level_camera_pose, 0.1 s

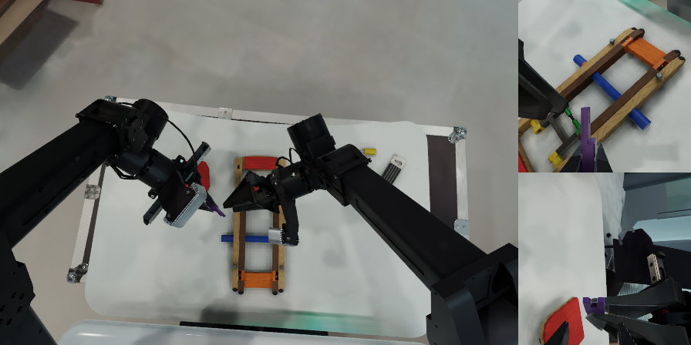R -43 621 81, -87 38 -30, -42 -90 8, 30. L -90 637 84, 69 60 -41, -63 22 -74, 7. Camera 759, 0 98 22, 100 0 0
R489655270413538470458410508030 L477659271569560459437522426007

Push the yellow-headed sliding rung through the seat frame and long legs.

R487656270413538470458410508030 L477659271569560459437522426000
